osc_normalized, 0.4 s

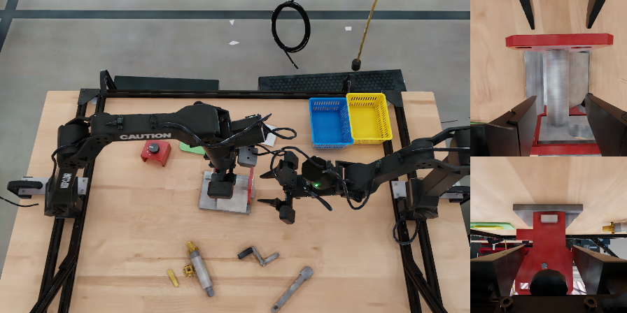R 38 -61 74, 10 86 -50, -99 11 0, 62. L 53 21 144, -3 -20 -98, -99 11 1, 37. Camera -297 2 1028, 41 1 -91, 1 -100 -1

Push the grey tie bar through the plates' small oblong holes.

[0.000, 0.000, 0.000, 0.000, 0.000, 0.000, -0.58, -0.218, -0.105, 0.166, -0.325, -0.018, -0.006, 0.04]
